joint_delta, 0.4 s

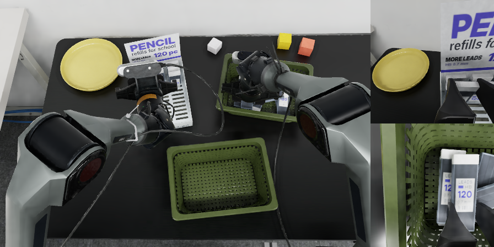R joints 24 135 -88 -16 38 47, 440 -149 31, 22 -6 -97, -20 -98 2, 31. L joints -38 126 -62 -69 -49 34, 468 120 130, 88 18 -43, 16 -98 -8, 31. Camera -3 0 847, 42 2 -91, -2 -100 -4

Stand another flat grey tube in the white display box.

R501449489517560477491 L513513522561500415489
